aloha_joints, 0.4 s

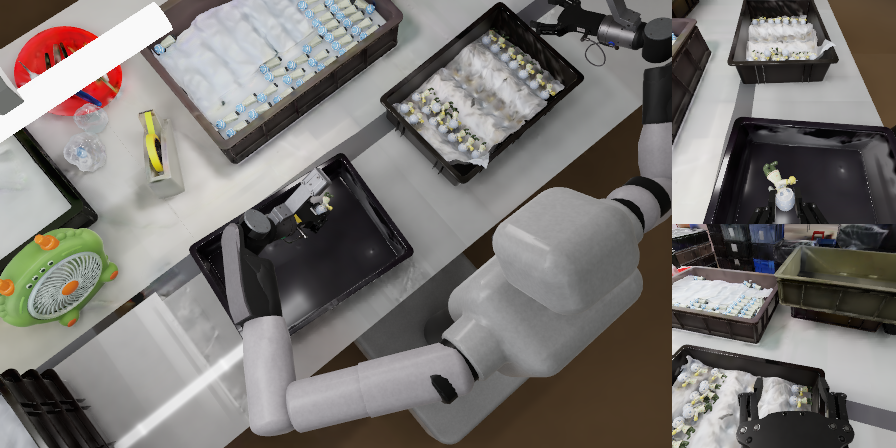R joints -13 44 49 -97 20 41 57, 439 -520 267, 88 22 -42, 24 -97 1, 70. L joints -67 63 80 -92 -36 15 -63, 422 164 139, 2 -64 -76, -100 -2 0, 23. Camera 105 368 1387, 21 -16 -96, -62 -78 0
[-1.165, 1.093, 1.390, -1.599, -0.633, 0.257, -1.097, 0.33, -0.227, 0.771, 0.853, -1.697, 0.350, 0.722, 0.991, 1.00]

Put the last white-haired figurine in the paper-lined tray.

[-1.159, 1.069, 1.389, -1.646, -0.652, 0.310, -1.042, 0.00, -0.227, 0.771, 0.853, -1.697, 0.350, 0.722, 0.991, 1.00]
